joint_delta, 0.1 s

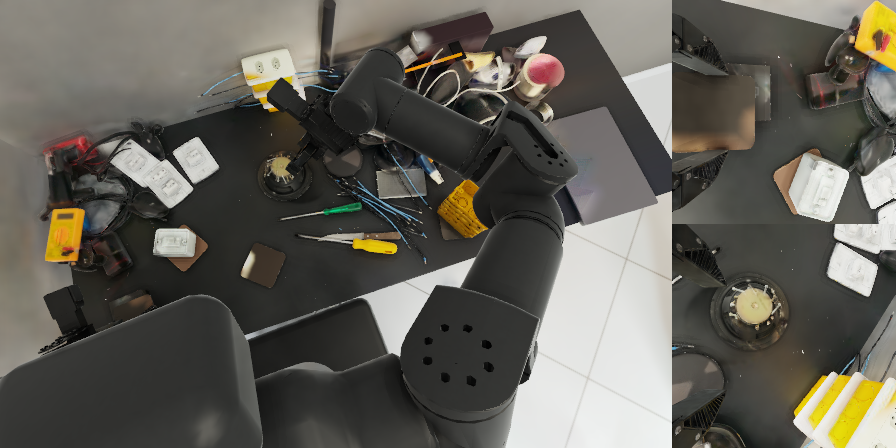R joints -55 -50 59 -99 -79 69 -13, 493 -196 110, 30 23 -93, 61 -79 0, 108. L joints 31 26 19 -138 90 78 59, 238 284 64, 36 -1 -93, 8 -100 4, 87. Camera 105 -143 887, 24 -8 -97, -31 -95 0

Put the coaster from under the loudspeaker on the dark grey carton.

L527501530489496512496489
